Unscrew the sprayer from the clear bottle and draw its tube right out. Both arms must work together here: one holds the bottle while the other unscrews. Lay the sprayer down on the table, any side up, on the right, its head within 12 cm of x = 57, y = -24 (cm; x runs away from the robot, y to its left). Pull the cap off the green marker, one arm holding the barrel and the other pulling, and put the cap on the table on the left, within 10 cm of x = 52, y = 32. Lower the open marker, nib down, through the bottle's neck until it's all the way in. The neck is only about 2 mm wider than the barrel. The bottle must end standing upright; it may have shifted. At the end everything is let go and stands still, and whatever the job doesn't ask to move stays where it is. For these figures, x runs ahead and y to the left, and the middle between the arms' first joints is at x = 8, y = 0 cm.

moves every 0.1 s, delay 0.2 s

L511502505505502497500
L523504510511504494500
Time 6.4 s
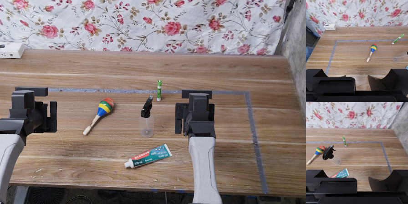C551 R531736414500563577600501500073 L407737421500566575600502499074

L540512514518507493500
L554521514520510493500
L566526514522513492500
L569522515524514490500
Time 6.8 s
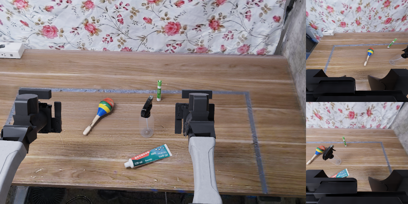C551 R531736414500563577600501500073 L418739423509554583599499490074

L570528515523514490500
L571532515521514491500
L569531512522515492500
L566529508522515494500
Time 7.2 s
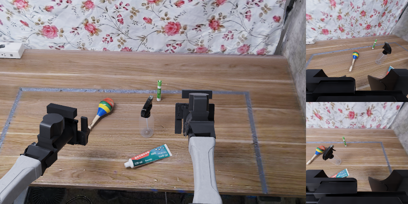C551 R531736414500563577600501500073 L442749424531536588595496468074

L563526503522517493500
L564521502522519493500
L562525510518517494500
L562530516514515496500
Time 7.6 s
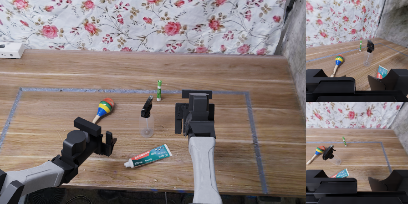C551 R531736414500563577600501500073 L465761424550520584586497450074

L546534524507508500500
L533530531502501502500
L520517525
L513516517
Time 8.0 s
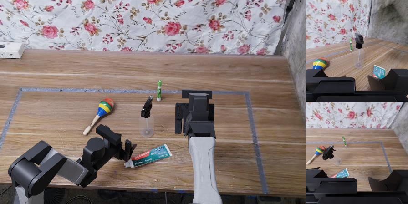C551 R531736414500563577600501500073 L481775431558516580581500441074

L507509506500500501500
L506502501501501500500
L504502499
L503503498
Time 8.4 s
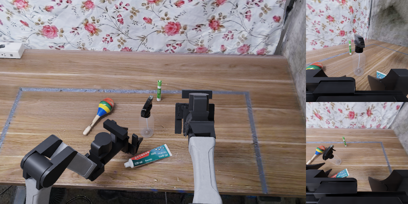C551 R531736414500563577600501500073 L484774435559513580581500441074

L503505498
L502506497
L502507497
L502507497
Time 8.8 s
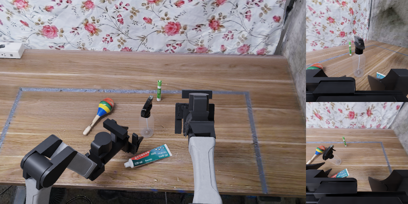C551 R531736414500563577600501500073 L485773436559512580581500441074

L502507497
L502507497
L502507497
L502507497
L502507497
L502507497
L502507497
L501507498
L500507498
L499507499
L499507499
L501512503498498502500
L502517507497496503500
L510521514497496504500
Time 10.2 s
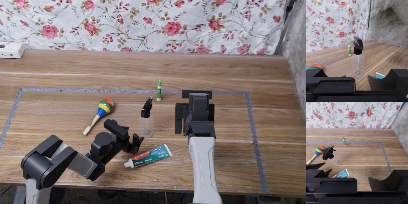C551 R531736414500563577600501500073 L485773435559512580580500440074

L515521520496497504500
L518520525496497504500
L517521527495497504500
L513520524496497504500
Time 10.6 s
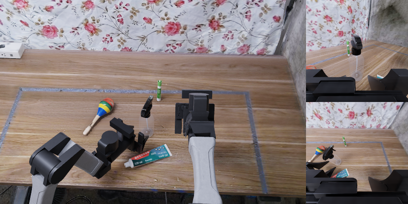C551 R531736414500563577600501500073 L492776441559511580580500440074

L511520521496497504500
L506519515496497504500
L503516511496497504500
L501512505496499503500
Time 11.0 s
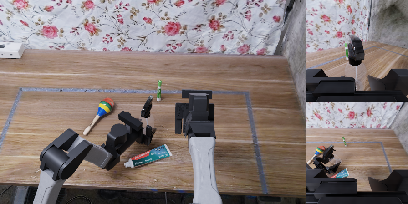C551 R531736414500563577600501500073 L498777449559509580580500441074

L501508501496501502500
L500510500496501503460
L499511499496501503460
L498512499496501503460
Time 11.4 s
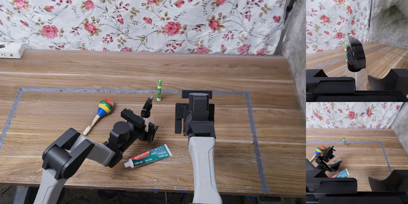C551 R531735414500563577600501500073 L499776451559508580581500441060

L498512499496501503460
L498512499496501503460
L498512499496500503460
R488509493492499509500 L487507497496499505490
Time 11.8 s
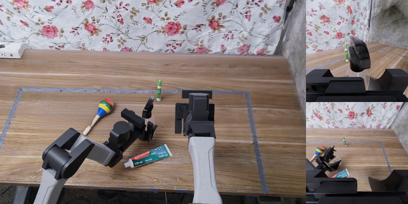C551 R531735414500563577600501500073 L499776451559509580580500441057

R476519486484499518500 L476501496497498508490
R463514485478498529500 L469493495504495518490
R453512485473497537500 L464484494511493528490
R450504489473497541500 L461476497517491532490
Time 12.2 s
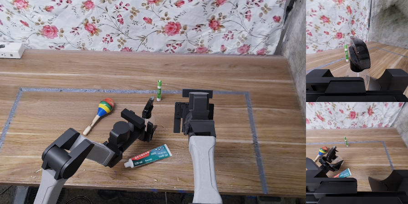C551 R527735414492566574599511500073 L498776449559511580580505440057

R450498491475498543500 L459472499521490534490
R450496496476498543500 L460470496524490533490
R451495501478497543500 L461468495525491532490
R456498513482497541500 L462470494524491531490
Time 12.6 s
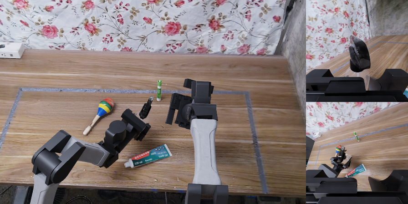C551 R514733416465570562589546499073 L489769449551510585577539449057

R461501522486497539500 L463468495524491529490
R461518524486498531500 L467470494521492524490
R459533526487499524500 L471474493517493519490
R463544523490501513500 L478480494512495513490
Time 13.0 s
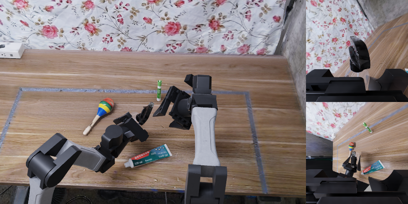C551 R503734422440561552568573491073 L480766448545507589562569463057

R467552519491502504500 L483484495508496508490
R475543514493502501500 L494494499503499504490
R483535512494502499500 L502503501498501503490
R491529507494502499500 L502503501
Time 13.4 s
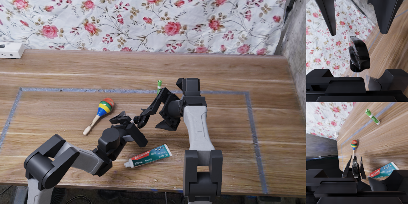C551 R492744426434559546561578487073 L476765448543505590554579469057

R495528504493502499500 L502502501
R499513505498501500500 L501503501
R502500507503499500500 L500503501
R502500506 L500503500
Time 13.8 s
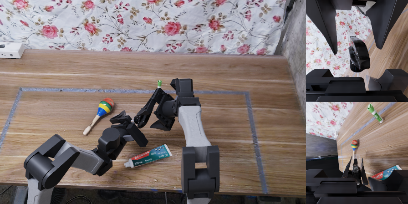C551 R489746429434559547561578488073 L476764448543506590554579469057

R501501504 L500503500
R500502503 L500503500
R500503502 L500503500
R500503502 L500503500
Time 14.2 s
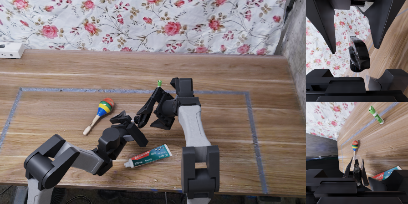C551 R489745429434558548561579489073 L476764448543506590554579469057

R500503502 L500502501
R500503502
R500503502
R500503502
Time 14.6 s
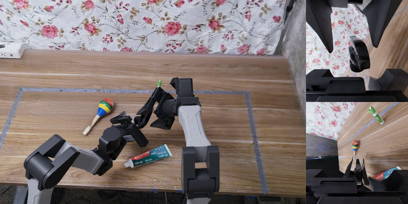C551 R489745429434558548561579489073 L476766448543508590552579468057

R500503502 L500498500
R499503502 L500498500
R499503501 L500497500
R500503501 L500497500
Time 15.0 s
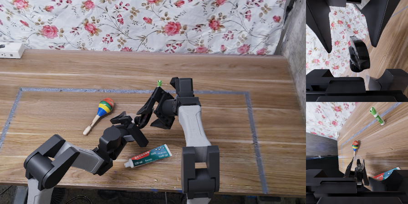C551 R490745430434558548561578491073 L476766448543508590552579467057

R500503500 L500497500
R500503500 L500497500
R500503500 L500497501
R500504500 L500497501
R495513497494501502487 L500497500
R490522495489502504487 L500497500
R489525495488502504500 L500498500
R491527495487502504500 L499498500
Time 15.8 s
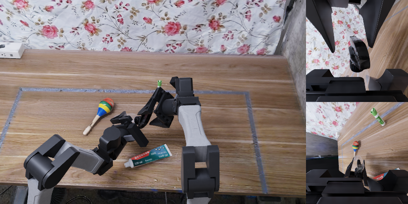C551 R489745430434557549561579491057 L477766448543508590552579467057

R496515498493501502500 L499498500
R501501502500500501500 L499498500
R501498501501501501460 L499498500
R500498500501500501460 L499498500
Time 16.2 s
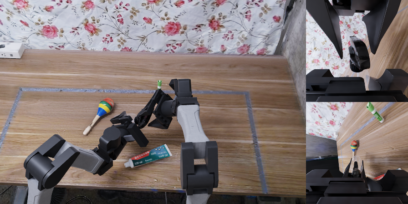C551 R488749431433558546560579487060 L477766448543508590552579467057

R499498499500500501460 L499498500
R499499498499500500474 L499497500
R499500498499500500475 L499497500
R500500498499500500475 L499497500
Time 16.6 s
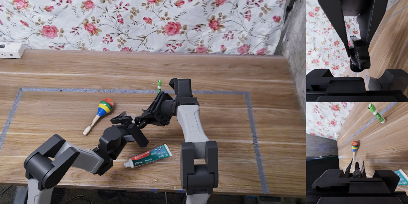C551 R488748432433557547559580488027 L477766448544509590552579467057

R499500498 L499497500
R501506493503494494490 L499497500
R502512488507488487490 L499497500
R504505488521478479490 L499497500
R508498488532471474490 L499497500
R508497490537466470490 L499497501
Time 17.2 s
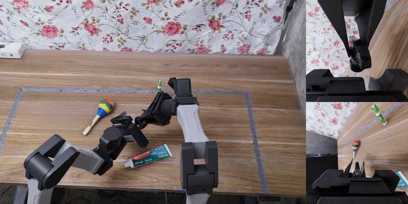C551 R488748432432557546564577501026 L477766448544509589551579467057

R509496491540464468490 L499496501
R509499493540464468490 L499496501
R510503495541465468490 L499496500
R510502496541465469490 L499496500
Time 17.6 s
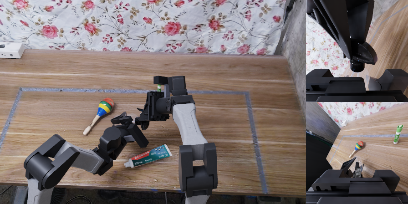C551 R488748432429556543570548552026 L477767448544509589551579466057

R511501497542466469490 L499496501
R511501497543466469490 L499496501
R510500497543465469490 L499496501
R510499496543465468490 L499496501
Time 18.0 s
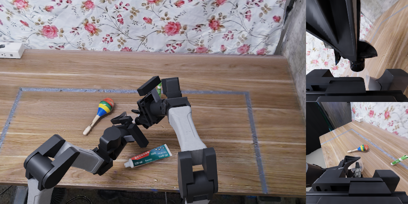C551 R488747431427556540550504587026 L477767448544509589551579466057

R511498495542464468490 L499496501
R513496493542465471490 L499496501
R515493491541465473490 L499496500
R515496484534469476490 L500496500
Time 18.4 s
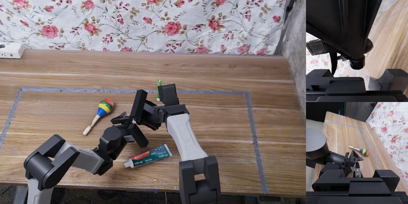C551 R488746430428559536511458590026 L477767448544510589551579466057

R515499479526472479490 L500496500
R514502480516481485490 L499497500
R511505480508488490490 L499498500
R505503492505494495490 L499498500
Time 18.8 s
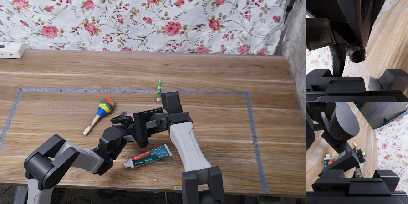C551 R491742428430562536476433570026 L477766448544509589551579467057

R501498503504498499490 L499498500
R501499503 L499498500
R501499502 L499498500
L499499500
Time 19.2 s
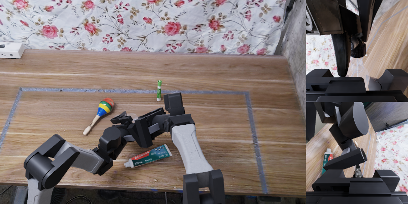C551 R492742428431562537471429565026 L477766448544509589551579467057

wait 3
R501502499
R501502499
R501502499
R501502499
R501502499
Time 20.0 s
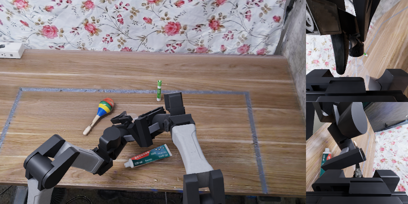C551 R492741429430561537471429564026 L477765448544508589552579467057

R501503499
R501502499
R506498481496497499490 L498513500499501502490
R512494463493494498490 L497525501497502505490
R525480453493495498490 L494529502497502505490
R534463448495497500490 L492533503497503505490
R542462467499508503490 L488537505496503506490
R545473485501517506490 L485541505496502506490
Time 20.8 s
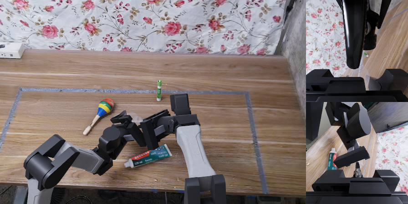C551 R499737422430563534469431565026 L477765449544506590553579469057

R545493512506529509490 L487544503494503506490
R548507534510540513490 L489545501493503506490
R542531542507545515490 L498530502489503498490
R540542546505547517490 L505514504487503489490
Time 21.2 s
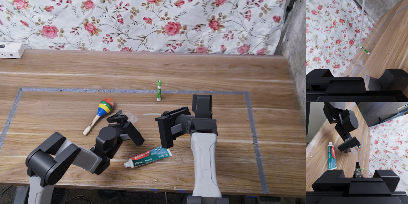C551 R514731423436555554489424564026 L472769452542507590554579469057

R542540542507550519490 L510512506480502478490
R544539539508551520490 L513509508476502471490
R543540533508552521490 L512520509473501467490
R544539531509553521490 L511535508470500466490
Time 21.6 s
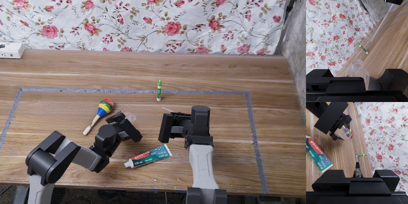C551 R525749433459548578528426561026 L473770453543509590567564461057

R539544526509551520490 L510541505469501466490
R534550522507549519490 L509544502470501466490
R520552511504536514490 L503550496472501470490
R509550502501524509490 L499553492475501473490
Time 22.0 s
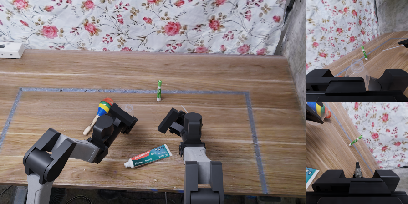C551 R535767442490542590562432539026 L476768457544509589585526455057

R503537496500513505490 L497551492482502485490
R500530493499507503490 L496549492489502495490
R500523491498505502490 L498545492492503501490
R501522489496504501490 L499541491493503503490
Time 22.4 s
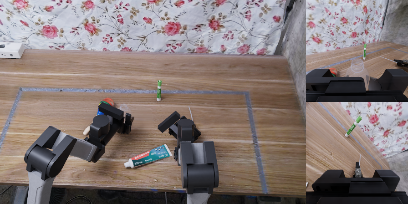C551 R536781444501542591571436529026 L474774458544512589589501455057

R501513496498502502490 L500521493496503502490
R500504504500501502490 L501504495500503500490
R499504504 L501505495499503500490
R498504503 L501506495499503501490
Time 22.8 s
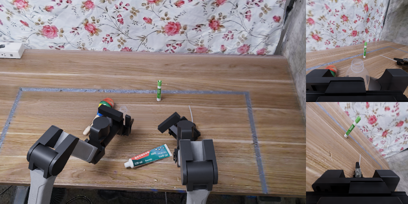C551 R536781445501540592572436527026 L474775458544512589589500455057

R498505501 L501508494498503501490
R498505500 L501508494498503501490
R498505500 L501508494498503501490
R498505500 L501508494498503501490
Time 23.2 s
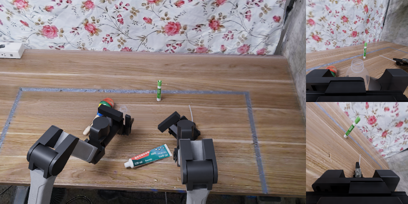C551 R536780445501540592572436527026 L475775458545512589589500455057

R498505500 L501508494498503501490
R498505500 L501508495498503501490
R499505500 L500506496
R499504499 L500504498
R499504499 L499505498
R499505498 L499505499
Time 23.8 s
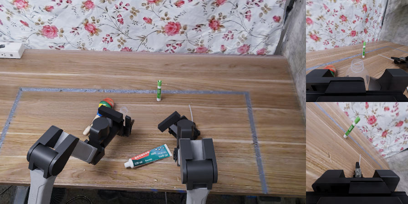C551 R536781446501540592572436527026 L475776457547512588588500453057

R500504498 L498505499
R500504498 L498505499
R499504498 L498504499
R499504498 L498505499
R499504498 L498505499
R500504498 L498504499
R500504498 L498505499
R500504498498500501523 L498505499499500501518
R500504498498500501523 L498504499499500501518
R499504498498500501522 L498504499499500501517
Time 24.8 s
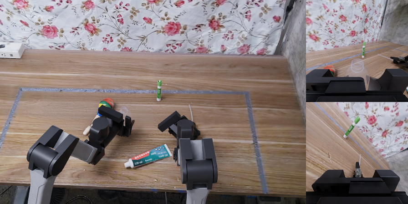C551 R536781446501540592572436527027 L475776457547512587588500453057

R499505498 L498505499
R499505498 L498505499
R499504498 L498505499
R499503498 L498505499
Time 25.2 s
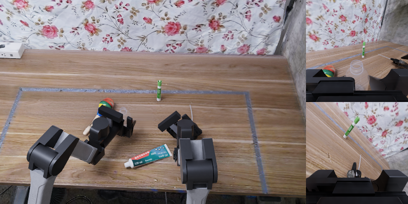C551 R536781446501540592573437526048 L475776457547512587588500453074

R499503498 L498505499
R499504480495502500500 L493507491496500502500
R499505462492504500500 L489510484492500503500
R498501444491504501500 L483498469487499496500
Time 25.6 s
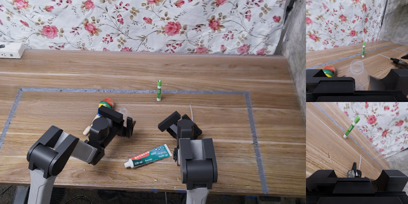C551 R536781446501540592573437526048 L475777456547513587588500453074

R498493434491505501500 L481486458483498489500
R489480460494505506500 L481480457476494474500
R481470489497506511500 L485481463469491463500
R468481519495505520500 L484487470464489458500
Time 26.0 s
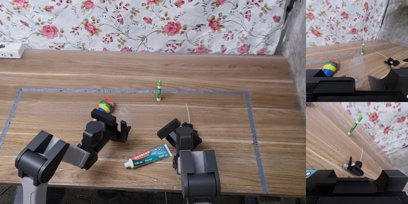C551 R533778432501545589575441529048 L469769444547517587588487455074

R459492535492505528500 L482494472461489458500
R458493544492505531500 L482484481462489457500
R458498543490505532500 L484472489464490456500
R457494541491505532500 L483469492465490455500
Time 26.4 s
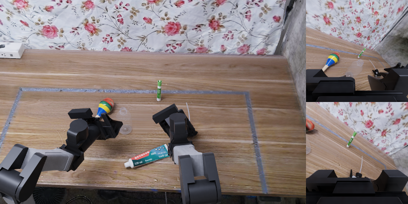C551 R523768446495542591588459524048 L462757439545519587576440474074

R457487544493505532500 L482468493465490455500
R459485546495504530500 L482467494466490455500
R462487546496503527500 L482466495466490455500
R478498536496503519500 L481466497469490457500
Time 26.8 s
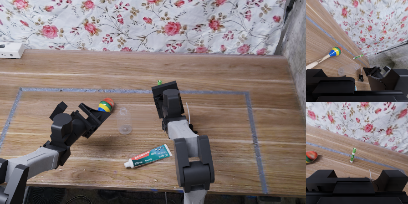C551 R512762463487540591597484520048 L454745438544523587548412499074

R491507528496503511500 L480465498471491460500
R498515515495502505500 L484470502480493472500
R499516509495500502500 L488474505489496484500
R498507506499499499500 L497490513494497493500
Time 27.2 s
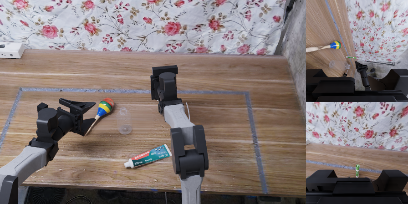C551 R505757478483534593599503517048 L443732439543525587504404526074

R498497508503498498500 L502504519496497498500
R499495506503498498500 L502507510498499501500
R499495505503498498500 L500506500501501503500
R499497504503498498500 L499500498502501503500
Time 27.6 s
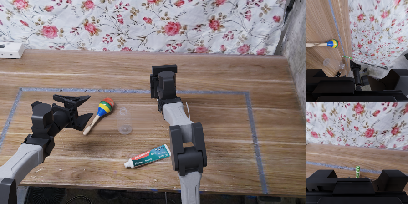C551 R505758480483535592599503517048 L442730441543525587499404528074

R500498503502498498500 L500501498502501503500
R500499503502498498500
R500499503502498498500 L501504500
R500499503502498498500 L501504500
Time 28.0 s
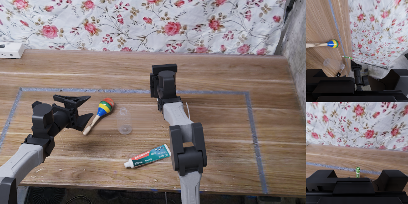C551 R505758480483534593599503517048 L442729440543524587499404527074

R500499503502498498500 L501504500
R500499503502498498500 L500504500
R500499503502498498500 L501504500
R501500502 L501504500
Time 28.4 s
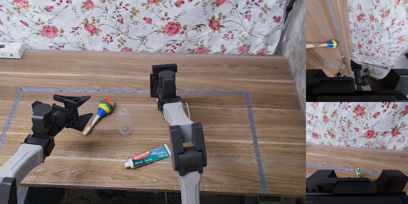C551 R505758480482533593598503518048 L442729440543524587500404526074

L500504500
L500504500
R502501500 L501504500
R502502500 L500504500
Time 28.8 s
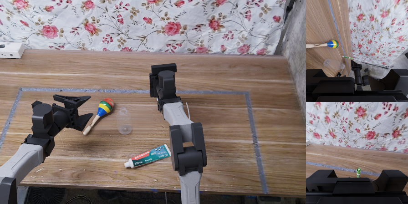C551 R504757481481532593598502519048 L442729440543524587500404526074

R502502500 L500504500
R504508500497501499500 L500504500
R505514500494501498500 L500504500
R506519508494501498500 L500504500
R506522514493502498500 L500504501
R505522515493502498500 L500503501
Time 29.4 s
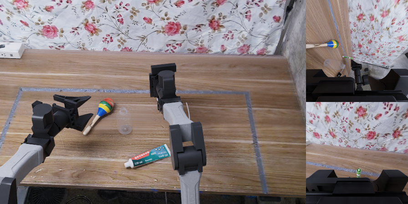C551 R504758483481532593598501519048 L442729440543524587501403526074

R504521513493501499500 L500502501
R503517507494501499500 L500502501
R504512503495501499500 L500502501
R502504502498501500500 L500502501
